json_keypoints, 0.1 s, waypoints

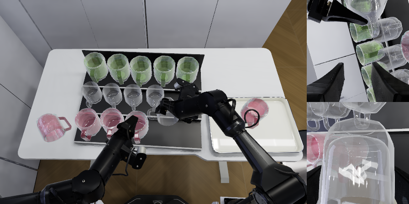R 300 -36 203, 20 53 -83, -7 -83 -55, 76. L 233 76 272, 87 -35 -35, -26 27 -93, 33. Camera -7 -7 881, 46 3 -89, 2 -100 -2
{"right": {"points": [276.5, -99.1, 302.1, 303.9, 4.1, 229.2, 297.0, -75.8, 176.6]}, "left": {"points": [129.0, 119.0, 313.3, 226.3, 83.7, 247.0, 240.0, 69.2, 296.0]}}

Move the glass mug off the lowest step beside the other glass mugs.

{"right": {"points": [287.5, -96.6, 302.4, 314.6, 2.2, 234.0, 313.0, -38.7, 196.8]}, "left": {"points": [131.4, 115.3, 309.4, 229.9, 78.2, 246.2, 241.8, 63.7, 294.6]}}
